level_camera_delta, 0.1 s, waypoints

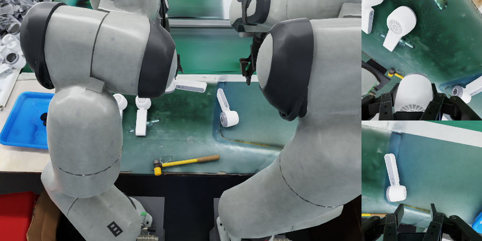R 256 734 545, 2 96 -29, 99 3 16, 53. L -61 744 536, 16 83 -54, 76 25 61, 60. Camera 907, -1 88 47, 100 2 0

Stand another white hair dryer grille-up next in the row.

R514501502496495499499 L493574509531586493460
